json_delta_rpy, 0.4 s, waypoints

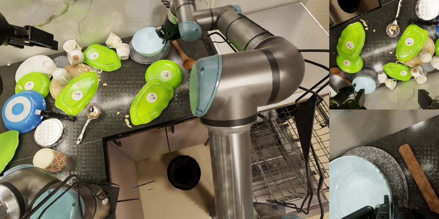R 775 108 59, 14 34 -93, 9 -94 -33, 8. L 378 357 436, 48 -2 -88, 2 100 -1, 88. Camera 77 -10 771, 41 10 -91, 11 -99 -6

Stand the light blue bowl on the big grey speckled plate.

{"right": {"position": {"x": -0.1, "y": 0.8, "z": -6.4}, "rotation": {"roll": -0.3, "pitch": -0.2, "yaw": 0.3}, "grip": 0.00}}
